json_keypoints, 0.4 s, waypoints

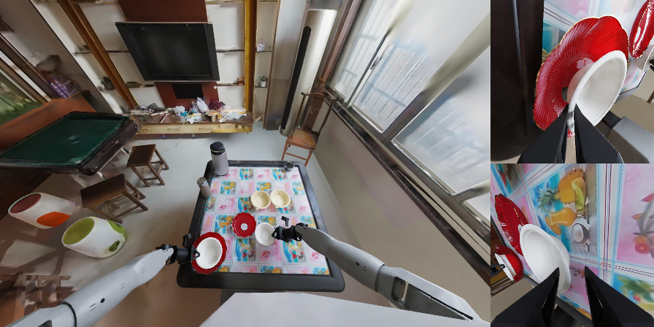R 386 -134 39, 9 54 -84, -15 -82 -55, 41. L 280 337 54, 8 -56 -82, 15 -81 56, 8. Base. Camera 156 60 1010, 66 0 -75, 0 -100 0
{"right": {"points": [374.8, -199.0, 139.0, 390.3, -109.4, 55.1, 381.4, -159.4, 21.9]}, "left": {"points": [270.2, 403.7, 152.7, 281.8, 325.3, 61.5, 277.6, 347.8, 45.8]}, "base": [0.0, 0.0, 0.000]}

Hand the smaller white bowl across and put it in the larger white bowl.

{"right": {"points": [375.7, -196.7, 138.1, 388.7, -124.0, 43.0, 385.8, -140.5, 32.1]}, "left": {"points": [272.1, 405.2, 152.5, 286.2, 317.7, 67.9, 278.8, 358.6, 39.4]}, "base": [0.0, 0.0, 0.001]}
